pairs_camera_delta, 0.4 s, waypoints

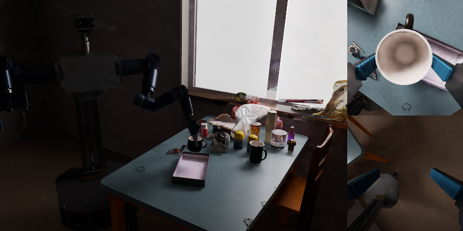R -759 52 1446, 14 99 10, -91 17 -37, 92. L 118 143 1707, 23 90 38, 18 34 -92, 77. Base. Camera 862, 0 -94 -34

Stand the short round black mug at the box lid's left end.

R: position x=+0 y=+0 z=+0 | L: position x=-1 y=+9 z=+2 grip=-11 | base forward=+0 left=+0 turn_left=-0.1
